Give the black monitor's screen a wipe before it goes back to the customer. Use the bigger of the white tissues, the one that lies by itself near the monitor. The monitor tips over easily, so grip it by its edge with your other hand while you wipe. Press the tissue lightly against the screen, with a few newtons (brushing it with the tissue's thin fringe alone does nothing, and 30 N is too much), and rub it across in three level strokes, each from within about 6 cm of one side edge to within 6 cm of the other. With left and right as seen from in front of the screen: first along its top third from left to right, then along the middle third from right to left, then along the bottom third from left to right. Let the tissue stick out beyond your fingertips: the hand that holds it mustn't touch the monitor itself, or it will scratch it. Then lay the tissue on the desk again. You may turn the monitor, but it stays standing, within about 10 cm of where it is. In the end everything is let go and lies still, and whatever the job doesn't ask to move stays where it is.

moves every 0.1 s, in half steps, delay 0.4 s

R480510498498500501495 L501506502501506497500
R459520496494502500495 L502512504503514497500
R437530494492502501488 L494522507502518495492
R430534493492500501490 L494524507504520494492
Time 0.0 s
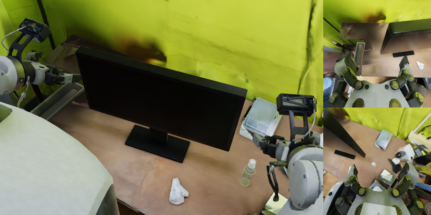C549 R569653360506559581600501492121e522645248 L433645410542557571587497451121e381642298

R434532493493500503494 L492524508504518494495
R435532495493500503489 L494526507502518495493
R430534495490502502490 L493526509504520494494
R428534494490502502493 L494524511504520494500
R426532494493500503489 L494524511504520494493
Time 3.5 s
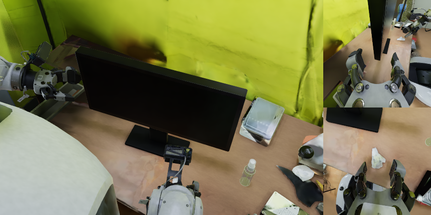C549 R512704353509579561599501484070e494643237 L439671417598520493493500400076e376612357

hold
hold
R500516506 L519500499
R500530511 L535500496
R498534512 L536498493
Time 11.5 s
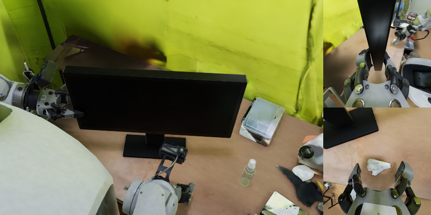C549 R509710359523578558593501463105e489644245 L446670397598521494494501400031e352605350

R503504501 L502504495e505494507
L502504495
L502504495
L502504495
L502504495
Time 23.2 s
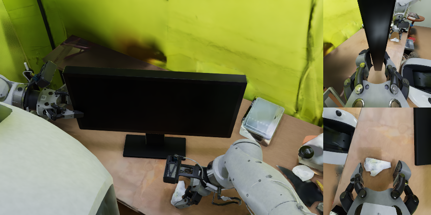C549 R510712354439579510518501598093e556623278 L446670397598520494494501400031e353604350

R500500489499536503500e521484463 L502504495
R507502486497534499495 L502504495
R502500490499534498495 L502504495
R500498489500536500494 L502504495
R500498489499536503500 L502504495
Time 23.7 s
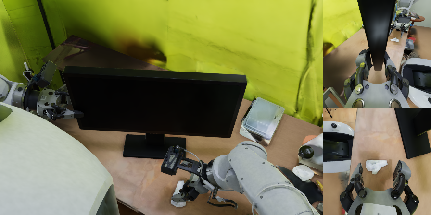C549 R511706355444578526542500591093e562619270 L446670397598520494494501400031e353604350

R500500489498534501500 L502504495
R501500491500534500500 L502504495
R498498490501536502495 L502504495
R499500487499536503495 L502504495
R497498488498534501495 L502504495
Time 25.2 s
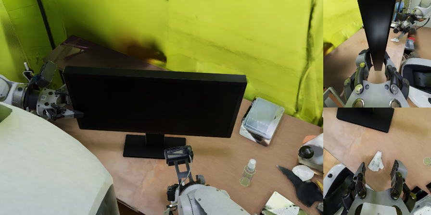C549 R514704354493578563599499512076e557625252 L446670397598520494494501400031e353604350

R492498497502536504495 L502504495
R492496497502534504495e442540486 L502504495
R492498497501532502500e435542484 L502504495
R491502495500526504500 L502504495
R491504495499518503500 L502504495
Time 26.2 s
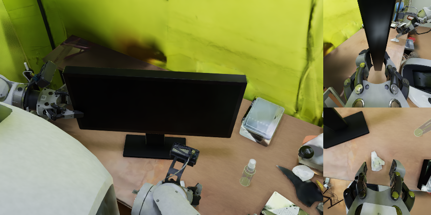C549 R515702353525577559592500460068e540638249 L446670397598520494494501400031e353604350

R499502498 L502504495
L502504495
L502504495
L502504495
L502504495
L502504495
L502504495
L502504495
R501518502500496500500 L502504495
R500534504 L502504495
R501538502498496501500e463514485 L502504495
R498530501e460514482 L502504495
R499526498499500503500 L502504495
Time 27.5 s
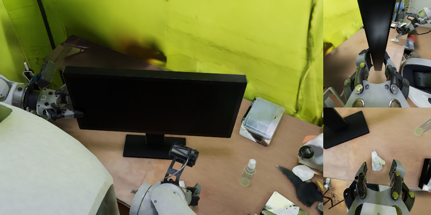C549 R514703354524577559592501461068e536639248 L446670397598520494494501400031e353604350

R498520501 L502504495
R501516502500498500500 L502504495
R500510500e474508489 L502504495
R500510500e466508486 L502504495
R497514497 L502504495
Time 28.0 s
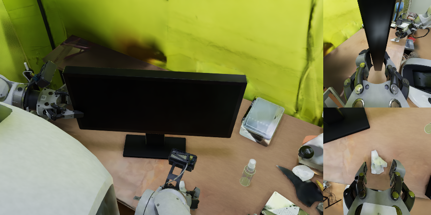C549 R515711354523577559593501464068e531642246 L446670397598520494494501400031e353604350

R499516498 L502504495
R501508502 L502504495
R500504500500500500494 L502504495
R500502500500500500494e479504491 L502504495
R500502500500500500487e479504491 L502504495
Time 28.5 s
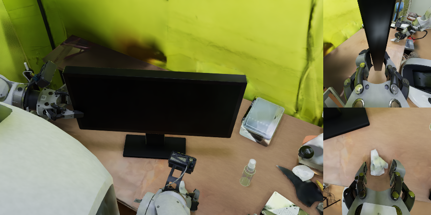C549 R514714354522577560594500465068e526643244 L446670397598520494494501400031e353604350

R497502497499502503487 L502504495
R497502497498500501487 L502504495
R497504497498498501487 L502504495
R498504496500500500487 L502504495
R498504496500500500487 L502504495
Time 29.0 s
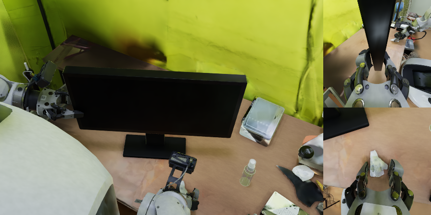C549 R515714355523577560593501464054e524643244 L446670397598520494494501400031e353604350

R498504496498500501487 L502504495
R497504497498500501487 L502504495
R497504497498500501487 L502504495
R497504497498500501487 L502504495
R497504497498500501494 L502504495
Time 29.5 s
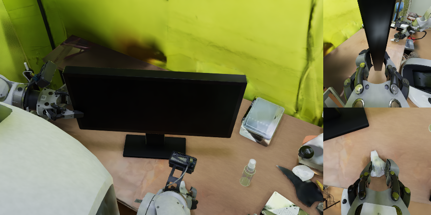C549 R515714355523577560593500464033e524643244 L446670397598520494494501400031e353604350

R497504497498500501494 L502504495
R497504497498500501494 L502504495
R497478497501498502504 L502504495
R495452498503494503500 L502504495
R484418509508492503500 L502504495
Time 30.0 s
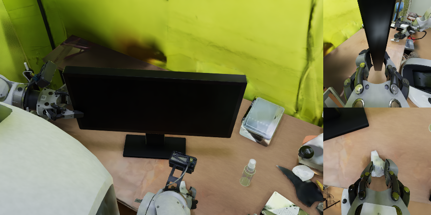C549 R515714355523577560593500464032e525643243 L446670397598520494494501400031e353604350

R472402516508492503500e498498490 L502504495
R445406530510492502500e475508502 L502504495
R428420535510494504500 L502504495
R412428539511492506500 L502504495
R412428544511490506500 L502504495
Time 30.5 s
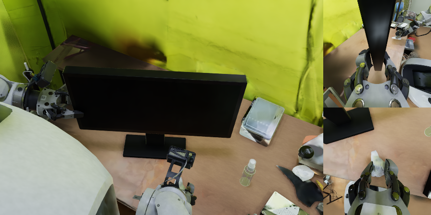C549 R511701355517577562595503470032e526642243 L446670397598520494494501400031e353604350

R410432544510492504500e436518534 L502504495
R411430546510492504500e423516533 L502504495
R407434542509492507500 L502504495
R411434540509494507500 L502504495
R416428542509494507500 L502504495
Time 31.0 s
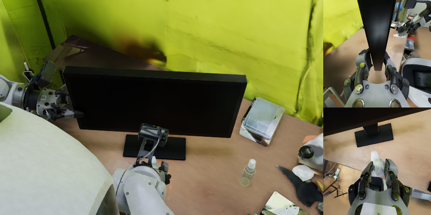C549 R491685362510573568597508477032e518645249 L446670397598520494494501400031e353604350

R417424544509492505500e429500543 L502504495
R425416545510492504500e427496542 L502504495
R428412539509494507500 L502504495
R441404540509494505500 L502504495
R469436528508496503500e480494539 L502504495e503500501
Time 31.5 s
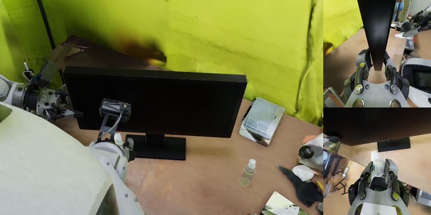C549 R468670371501569572598513485032e504647259 L446670397598520494494501400031e353604350

R471434530508496503500e477492538 L502504495
R484458518e494494531 L502504495e503500501
R481448521508498503500 L502504495
R481448521507498501500 L502504495
R487458516 L502504495
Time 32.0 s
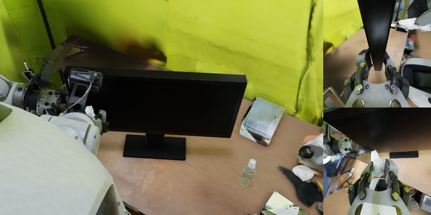C549 R453653378494566575598518492032e494645270 L446670397598520494494501400031e353604350

R498478510 L502504495
R506494504 L502504495
R507494506 L502504495
R507494506 L502504495
R507494506 L502504495
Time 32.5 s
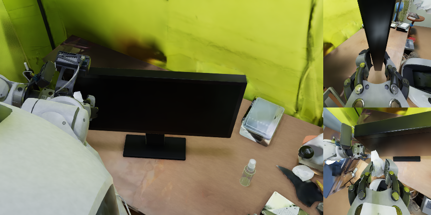C549 R449645380491564576598520495032e492644275 L446670397598520494494501400031e353604350

R506494504 L502504495
R503496503 L502504495
L502504495
L502504495
L502504495
L502504495
L502504495
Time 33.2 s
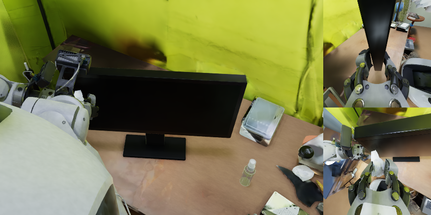C549 R450645381492564577598519494032e491644276 L446670397598520494494501400031e353604350

R500502522 L502504495
R503506542 L502504495
R504502540 L502504495
R501496528 L502504495
R516492513 L502504495
R535492505 L502504495
R564492501 L502504495
R581496501 L502504495
R574498501e543508495 L502504495
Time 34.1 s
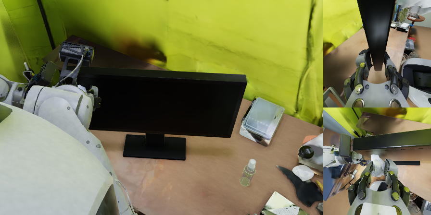C549 R451645388491564576598520495032e492643279 L446670397598520494494501400031e353604350

R576500500 L502504495
R582500500 L502504495
R585498501 L502504495
R587500500 L502504495
R589500499 L502504495
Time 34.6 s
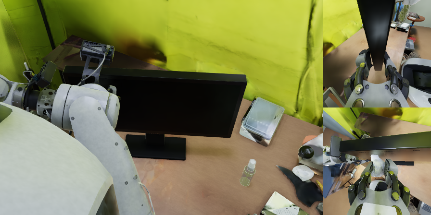C549 R464644387490564576598520496032e499644278 L446670397598520494494501400031e353604350

R585502496 L502504495
R578504493499504498504 L502504495
R580504494 L502502495
R576504496 L502502495
R578504495 L502504495
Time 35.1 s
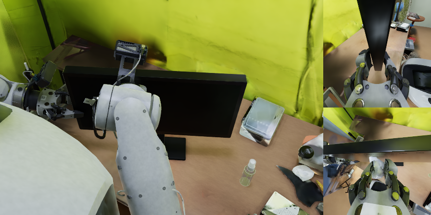C549 R483643386491563577598520495030e508645274 L446670397598520494494501400031e353604350

R582502494 L501504497
R580502494 L501502497
R580502494 L501502497
R581502496 L501504497
R578500495 L501502497
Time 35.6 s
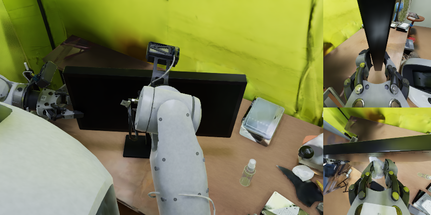C549 R502644385491564577598520495029e517645271 L446670396598520494494501400031e353604350

R580502494e551488487 L501502497
R583502495e557486487 L501502497
R583502495 L501502497
R573500497 L501502497
R562500498 L501502497
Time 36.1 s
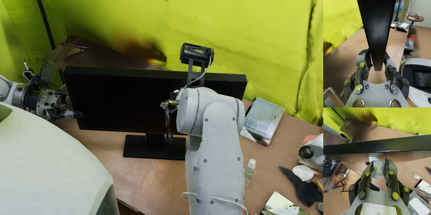C549 R517644384491563577598521495029e524644268 L446670396598520494494501400031e353604350

R553500497e539486490 L501502497
R545500498e541484489 L501502497
R539500499 L501502497
R530500498 L501502497
R524498501 L501502497
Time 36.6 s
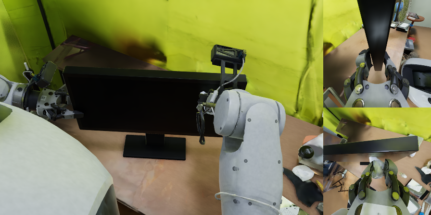C549 R532644383491563577598520495029e532642266 L446670396598520494494501400031e353604350

R522500500e526488494 L501502497
R522500500e529486492 L501502497
R523500499
R520500500
R517500499
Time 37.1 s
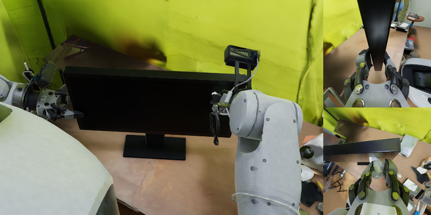C549 R538644383491563577598520494029e537640264 L446670396598520494494501400031e353604350

R511498500
R507498501e514492496
R504500500e512492497
R504500500
hold
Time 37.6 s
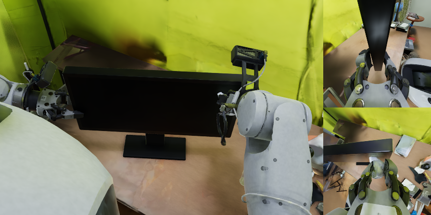C549 R541644382492564577598519494029e541638263 L446670396598520494494501400031e353604350

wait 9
R496502476
R495502452
R482522438496498500500
R473538436493500499500
R472540444493500499500
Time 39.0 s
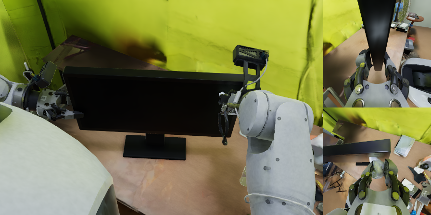C549 R542643381493563577598519493029e542637260 L446670396598520494494500400031e353604350

R466548460492500497500e494496455
R462558471491502493500e492498466
R453562472489500494500
R450562475490500496500
R449562478490500498500
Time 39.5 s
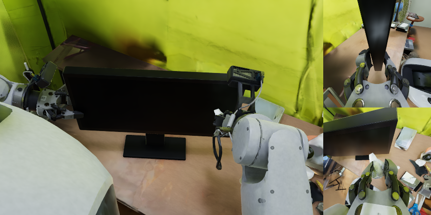C549 R538650369496565576598517491029e539638249 L446670396598520494494500400031e353604350

R449562478490500498500
R452562479490502498500
R449566476488502498500
R451564477488500498500
R451562477490500496500
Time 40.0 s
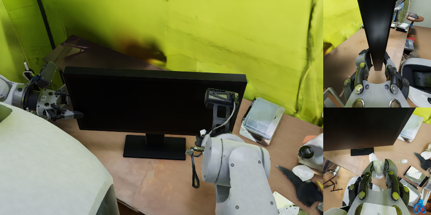C549 R529664364502571571599509488029e536639244 L446670396598520494494500400031e353604350

R451564477490502496500
R449564478490500498500
R459566480491500499500
R464572482491500499500
R469572483493502499500
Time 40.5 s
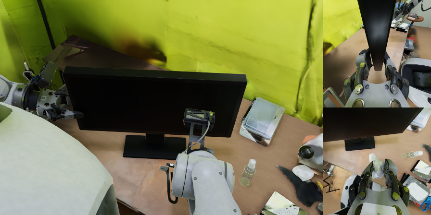C549 R520679360508576565599503484029e531641242 L446670396598520494494500400031e353604350

R477574486
R483574490
R487568490
R488544492
R490536491
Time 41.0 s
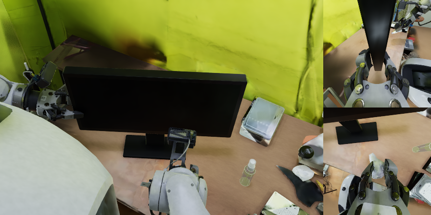C549 R514695358511577562599500483029e526642242 L446670396598520494494500400031e353604350

R491536495
R491536493
R491530493
R490520496
R490516496
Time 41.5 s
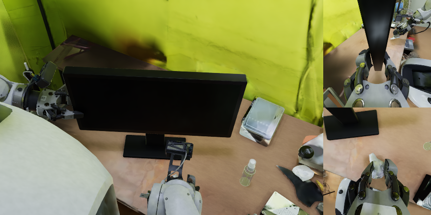C549 R513706357511578562599500483029e523643242 L446670396598520494494500400031e353604350

R490516498
R492516497
R492516497
R492516497
R491516495
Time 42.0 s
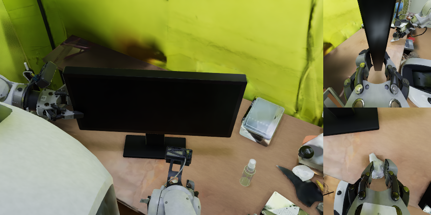C549 R513711357511578561599500483029e522643242 L446670396598520494494500400031e353604350

R493512494496498502538e487502499
R493508494496498502538
R493506494497500503527
R492504492497500503508
R493504494
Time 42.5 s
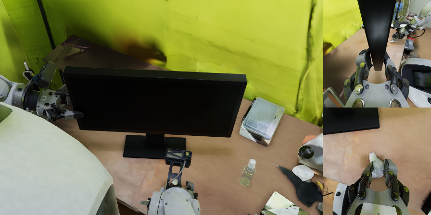C549 R513713358511578562599499484039e521644243 L446670396598520494494500400031e353604350

R497502497
hold
hold
hold
hold
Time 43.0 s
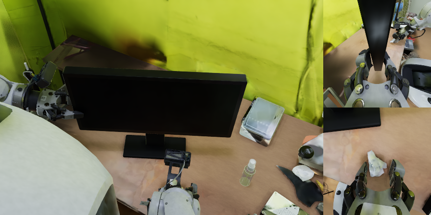C549 R512714357510579561599500484066e520644242 L446670396598520494493500400031e353604350

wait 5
R500494500
R500486500
R499448492
R501416482
R502438490
R503480497
R503502497
R504502498
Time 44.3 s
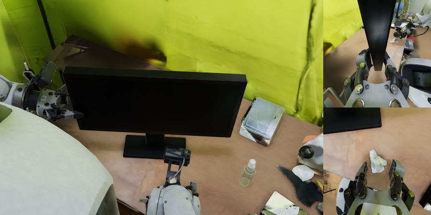C549 R511705355509580560599501484066e520643241 L446670396598520494493500400031e353604350

hold
hold
hold
hold
hold
hold
